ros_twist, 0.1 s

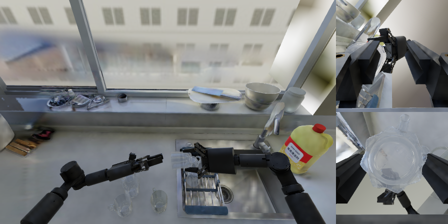R 526 -81 203, 30 86 -41, -70 -10 -71, 66. L 503 32 247, 18 -96 23, -76 1 65, 33. Base. Camera 116 0 805, 78 -1 -63, 0 -100 0

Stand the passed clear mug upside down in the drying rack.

right_twist: {linear: {x: 0.024, y: -0.046, z: -0.033}, angular: {x: -0.46, y: -0.50, z: 0.10}}
right_gripper: {position: 0.026}
left_twist: {linear: {x: 0.001, y: 0.003, z: 0.011}, angular: {x: 0.00, y: 0.00, z: 0.00}}
left_gripper: {position: 0.035}
cmd_vel: {linear: {x: 0.000, y: 0.000}, angular: {z: 0.00}}
